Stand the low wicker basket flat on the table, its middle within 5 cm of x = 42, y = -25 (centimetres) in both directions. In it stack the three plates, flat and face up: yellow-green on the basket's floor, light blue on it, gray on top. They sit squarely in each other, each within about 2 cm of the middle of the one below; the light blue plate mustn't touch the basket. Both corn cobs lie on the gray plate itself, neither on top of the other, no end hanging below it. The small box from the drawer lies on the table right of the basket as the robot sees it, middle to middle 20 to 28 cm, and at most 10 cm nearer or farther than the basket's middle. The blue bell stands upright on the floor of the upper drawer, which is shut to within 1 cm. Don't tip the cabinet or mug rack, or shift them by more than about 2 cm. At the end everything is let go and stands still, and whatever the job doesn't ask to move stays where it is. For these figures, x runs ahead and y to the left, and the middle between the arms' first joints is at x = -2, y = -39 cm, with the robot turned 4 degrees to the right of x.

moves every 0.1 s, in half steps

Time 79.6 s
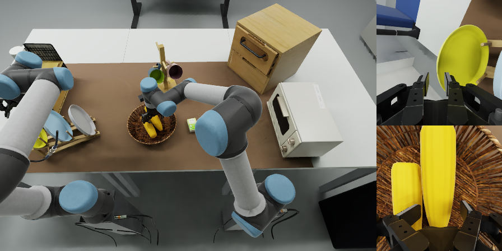C559 R456747407500600500586500551064 L314683371441574469566567534026

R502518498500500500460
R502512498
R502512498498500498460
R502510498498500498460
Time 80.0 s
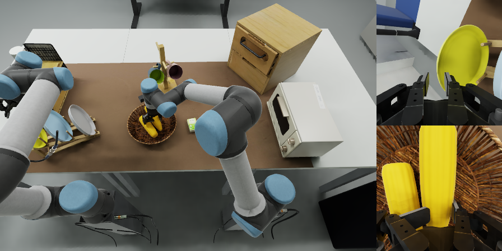C559 R456747407500600500586500551034 L314683371441574469566567534026

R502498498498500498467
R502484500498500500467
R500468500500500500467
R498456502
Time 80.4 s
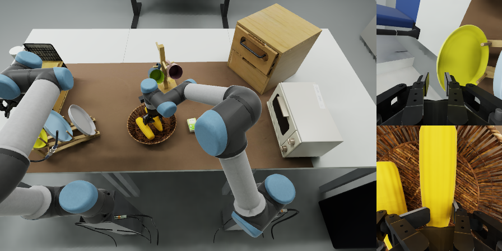C559 R456747406501600499586500551034 L314683371441574469566567534026

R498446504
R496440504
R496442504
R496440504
